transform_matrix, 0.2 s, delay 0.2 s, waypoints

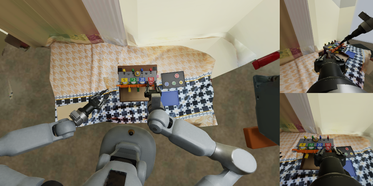R 527 -78 185, 68 15 -72, 22 -98 -1, 31. L 435 157 190, 78 -52 -35, -55 -83 0, 23. Camera 364 -40 1082, 10 2 -99, 18 -98 0
right matrix: 0.701 0.216 0.679 0.527 0.151 -0.976 0.154 -0.078 0.697 -0.005 -0.717 0.185; gripper: 0.031
left matrix: 0.287 -0.551 0.784 0.435 -0.194 -0.835 -0.515 0.157 0.938 -0.004 -0.346 0.190; gripper: 0.023

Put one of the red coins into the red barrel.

right matrix: 0.664 0.216 0.715 0.531 0.145 -0.976 0.160 -0.077 0.733 -0.003 -0.680 0.185; gripper: 0.000
left matrix: 0.288 -0.551 0.783 0.435 -0.195 -0.834 -0.516 0.157 0.938 -0.004 -0.347 0.190; gripper: 0.022
